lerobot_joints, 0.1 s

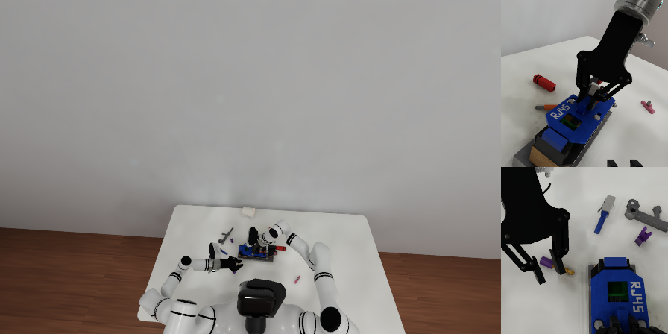R joints 68 106 -128 -50 77 64 -44, 376 24 106, 3 35 -94, 100 -7 0, 12. L joints -10 -94 118 67 -116 -55 84, 293 98 97, 21 -78 -59, -87 -43 26, 20. Camera -51 22 1338, 66 3 -75, 4 -100 0
{"right_j1.pos": 68.3, "right_j2.pos": 106.5, "right_j3.pos": -127.7, "right_j4.pos": -49.6, "right_j5.pos": 76.9, "right_j6.pos": 63.5, "right_j7.pos": -43.6, "right_grip.pos": 19, "left_j1.pos": -10.2, "left_j2.pos": -94.1, "left_j3.pos": 118.3, "left_j4.pos": 66.5, "left_j5.pos": -116.1, "left_j6.pos": -54.7, "left_j7.pos": 84.3, "left_grip.pos": 33}

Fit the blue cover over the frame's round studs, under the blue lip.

{"right_j1.pos": 68.4, "right_j2.pos": 106.8, "right_j3.pos": -127.7, "right_j4.pos": -48.8, "right_j5.pos": 77.0, "right_j6.pos": 63.4, "right_j7.pos": -44.1, "right_grip.pos": 0, "left_j1.pos": -10.2, "left_j2.pos": -94.1, "left_j3.pos": 118.3, "left_j4.pos": 66.5, "left_j5.pos": -116.1, "left_j6.pos": -54.7, "left_j7.pos": 84.3, "left_grip.pos": 32}
